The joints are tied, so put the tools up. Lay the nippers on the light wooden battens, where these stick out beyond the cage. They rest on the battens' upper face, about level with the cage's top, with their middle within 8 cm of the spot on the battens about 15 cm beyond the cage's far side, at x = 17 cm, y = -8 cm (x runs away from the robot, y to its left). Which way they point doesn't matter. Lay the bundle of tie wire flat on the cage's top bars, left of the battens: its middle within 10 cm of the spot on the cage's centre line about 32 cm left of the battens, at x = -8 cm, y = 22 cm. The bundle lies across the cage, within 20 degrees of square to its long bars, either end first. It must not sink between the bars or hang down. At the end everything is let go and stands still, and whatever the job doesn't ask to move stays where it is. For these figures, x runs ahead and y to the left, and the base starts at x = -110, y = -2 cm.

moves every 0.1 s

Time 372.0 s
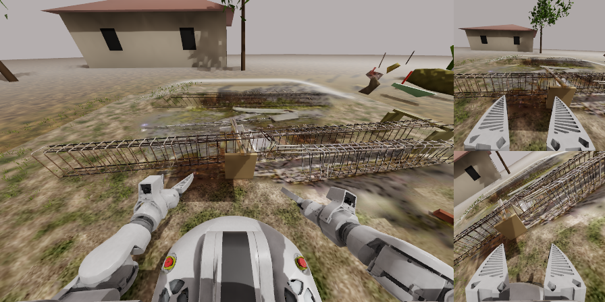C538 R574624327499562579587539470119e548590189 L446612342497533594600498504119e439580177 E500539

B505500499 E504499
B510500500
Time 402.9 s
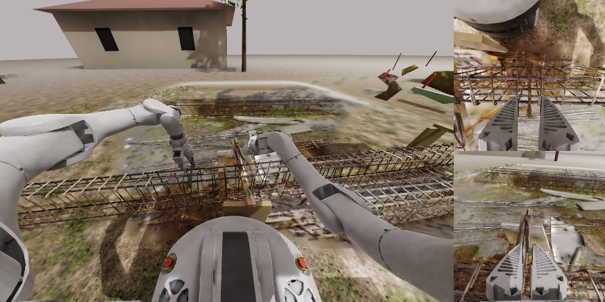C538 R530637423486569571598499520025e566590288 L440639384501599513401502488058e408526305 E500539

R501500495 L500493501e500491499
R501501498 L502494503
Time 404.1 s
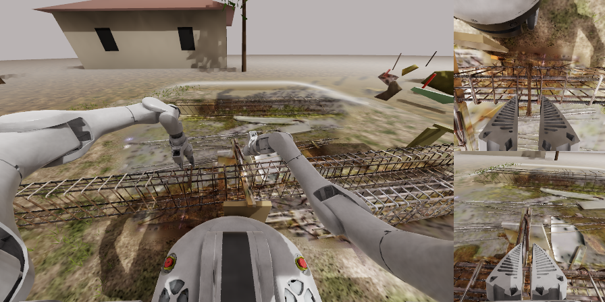C538 R530637422486569571598499520025e566590287 L440638385501599514401503488059e407524305 E500539

hold
hold
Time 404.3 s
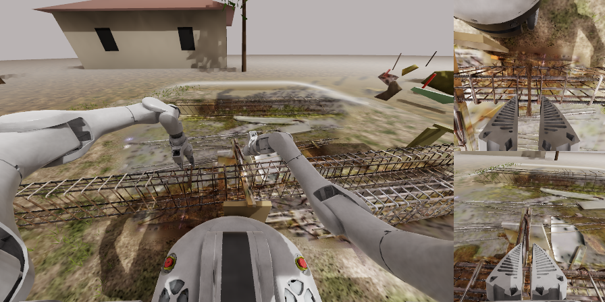C538 R530637422486569571598499520025e566590287 L440638385501599514401503488059e408524305 E500539

hold
hold
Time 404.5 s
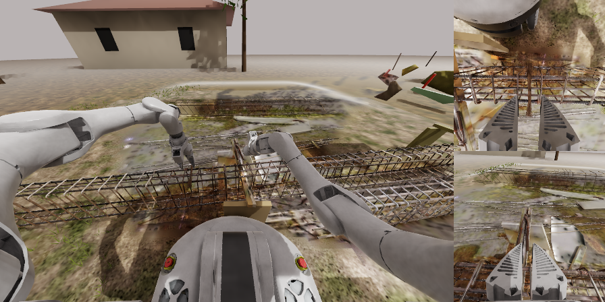C538 R530637422486569571598499520025e566590287 L440638385501599514401503488059e408524305 E500539

hold
hold
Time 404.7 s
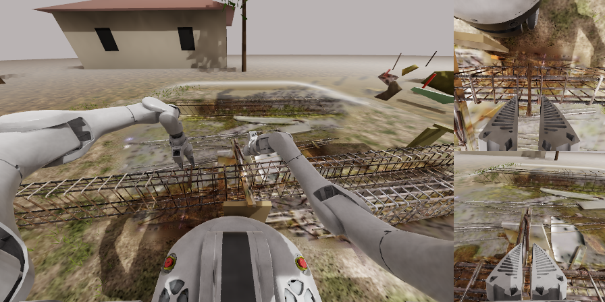C538 R530637422486569571598499520025e566590287 L440638385501599514401503488059e408524305 E500539

hold
hold
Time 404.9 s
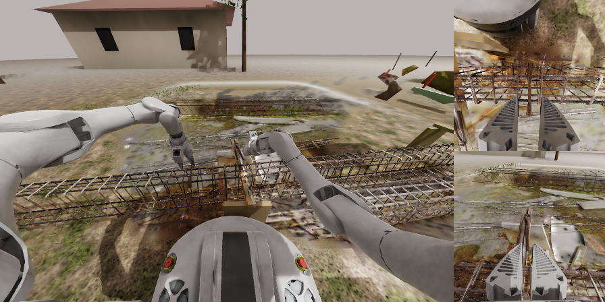C538 R530637422486569571598499520025e566590287 L440638385501599514401503488059e408524305 E500539

done
